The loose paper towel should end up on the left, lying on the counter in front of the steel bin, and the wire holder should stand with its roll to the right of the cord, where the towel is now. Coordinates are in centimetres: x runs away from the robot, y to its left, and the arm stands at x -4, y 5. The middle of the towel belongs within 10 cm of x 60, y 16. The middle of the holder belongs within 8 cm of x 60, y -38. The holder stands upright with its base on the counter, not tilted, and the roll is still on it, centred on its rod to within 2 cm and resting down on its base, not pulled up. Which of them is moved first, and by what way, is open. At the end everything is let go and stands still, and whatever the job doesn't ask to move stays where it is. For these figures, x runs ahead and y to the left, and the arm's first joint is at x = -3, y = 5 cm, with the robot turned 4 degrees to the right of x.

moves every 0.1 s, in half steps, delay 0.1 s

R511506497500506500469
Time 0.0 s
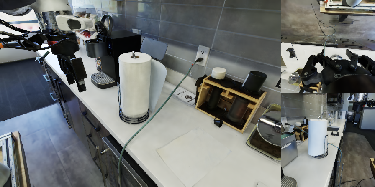C533 R453566351511599491433514573088e340489301

R522514495500512500469
R548528487503526499472
R574542479503538499482
R605558470504554500491
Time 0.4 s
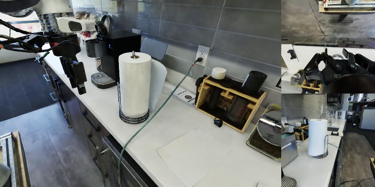C533 R455568351511599492437513577061e342489302

R626566466504564500500
R640570466505568503500
R647574470505572503500
R649574471505572503500
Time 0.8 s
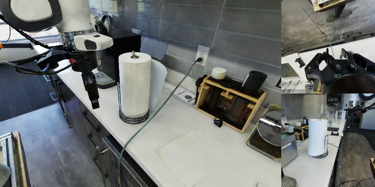C533 R469577345509599492463511592057e354485309

R650574472506574501500
R650574472506574501500
R650574472506574501500
R651574470506572501500
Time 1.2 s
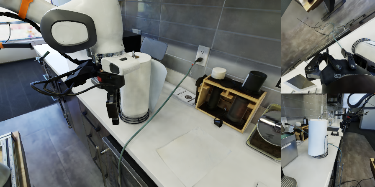C533 R487588340505600492498508600057e373484318

R651574470506572501500
R645572473506572501500
R637570475506574501500
R625564480506574501500
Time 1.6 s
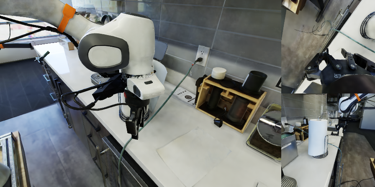C533 R503597336502600494528505596057e391488324

R614560482505574499500
R618572483505562499500
R624586482505552499500
R613598487503546499500
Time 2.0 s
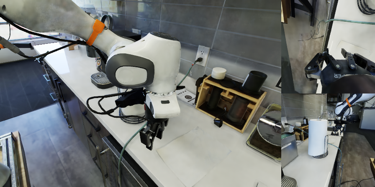C533 R519608332500600497562502578057e408497328

R601608491503544499500
R580598499503538499500
R565582505503532499500
R551556505504524498500
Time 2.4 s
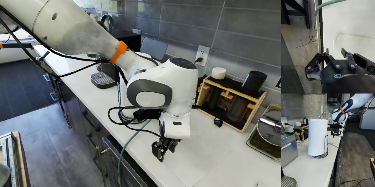C533 R529621331499600498575502566057e420506331

R543536503502520497500
R534516502502514497500
R526504499502510497500
R522500499502506497500
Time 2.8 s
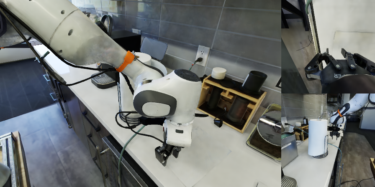C533 R533629332499600498581502558057e425512332

R520498498
R517500499
R517500499
R515502498
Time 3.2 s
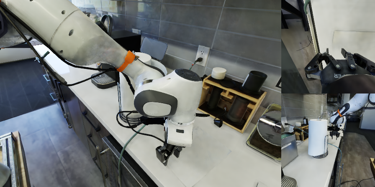C533 R534629332499600499582501557057e425512332

R511504497
R505504499
hold
hold
